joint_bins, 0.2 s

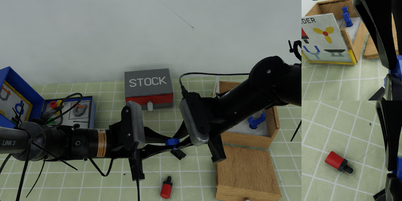R joints 26 107 -72 49 51 -114, 321 -7 123, 1 64 -77, 95 24 22, 13. L joints -15 109 -48 78 -57 -16, 321 24 110, 20 -90 -38, -95 -9 -28, 12. Camera 24 42 581, 67 2 -74, -1 -100 -4

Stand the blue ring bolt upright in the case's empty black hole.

128 128 128 128 128 128 27 128 128 129 127 128 128 17
